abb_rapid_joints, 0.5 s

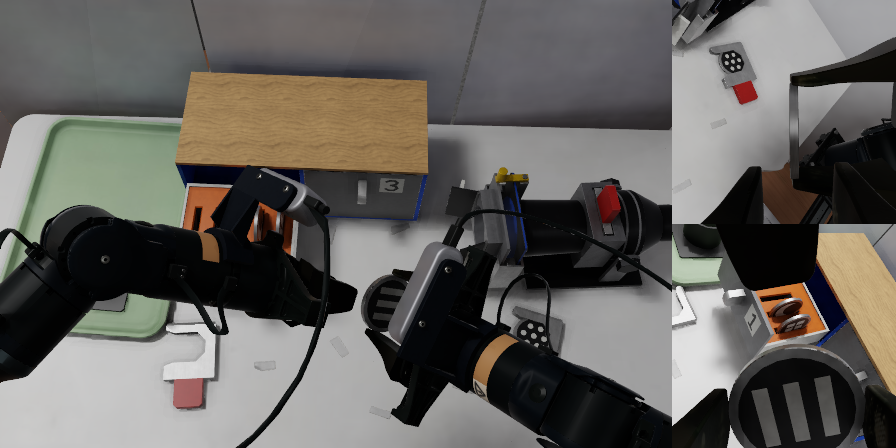R joints 61 60 -56 -25 39 -1, 202 -53 342, 56 59 -57, 83 -40 40, 57. L joints -37 76 -77 -39 60 4, 203 2 377, 11 -78 -61, -57 -56 61, 29. Camera -17 -7 956, 44 1 -90, 3 -100 0
T_ROB_R: MoveAbsJ [61.5,59.6,-55.7,-25.4,38.5,-1.2], vmax, fine, tool0;
T_ROB_R: g_MoveTo 57.3;
T_ROB_L: MoveAbsJ [-36.7,76.2,-77.0,-38.9,59.8,3.8], vmax, fine, tool0;
T_ROB_L: g_MoveTo 29.1;

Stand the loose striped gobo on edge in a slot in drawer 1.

T_ROB_R: MoveAbsJ [61.3,59.2,-55.9,-25.0,38.2,-1.7], vmax, fine, tool0;
T_ROB_R: g_MoveTo 16.6;
T_ROB_L: MoveAbsJ [-37.0,76.3,-76.8,-38.8,59.5,3.8], vmax, fine, tool0;
T_ROB_L: g_MoveTo 30.1;
